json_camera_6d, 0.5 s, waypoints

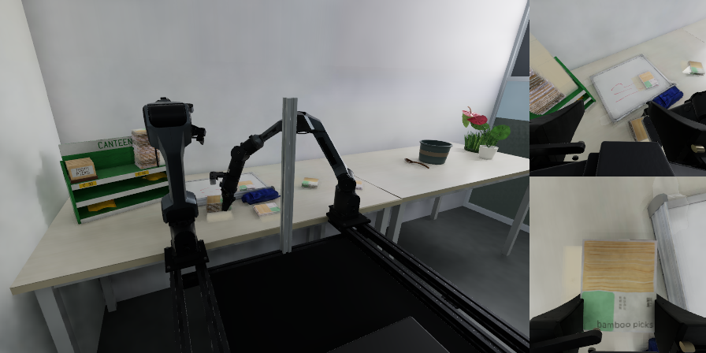R -168 113 1078, -32 91 26, -20 -34 92, 70. L -293 -143 1009, 4 35 94, 99 11 -9, 99. Camera 519, 1 -93 -36
{"right": {"position": [-0.168, 0.113, 1.078], "rotation": [-0.927, -0.239, -0.289, -0.200, -0.336, 0.920], "gripper": 0.070}, "left": {"position": [-0.293, -0.143, 1.009], "rotation": [0.133, -0.930, 0.342, 0.990, 0.109, -0.087], "gripper": 0.099}}

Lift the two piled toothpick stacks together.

{"right": {"position": [-0.054, 0.023, 1.095], "rotation": [-0.884, -0.294, -0.363, -0.256, -0.345, 0.903], "gripper": 0.058}, "left": {"position": [-0.182, -0.090, 1.034], "rotation": [0.553, -0.810, 0.193, 0.680, 0.305, -0.667], "gripper": 0.100}}
